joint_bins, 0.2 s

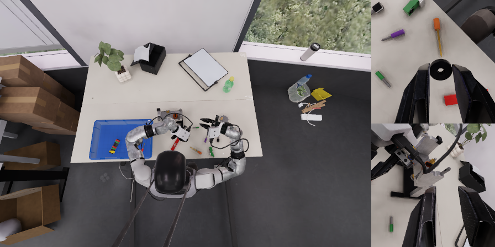R joints -28 -65 -16 -14 32 4 74, 277 -130 265, 39 86 -34, 73 -7 68, 22. L joints -86 40 -66 -6 -35 29 -68, 215 -50 126, -30 -51 -81, -81 58 -6, 22. Camera 19 -43 1053, 30 0 -95, 3 -100 1

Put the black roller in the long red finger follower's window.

108 125 157 110 104 107 135 68 154 154 147 135 110 112 129 31
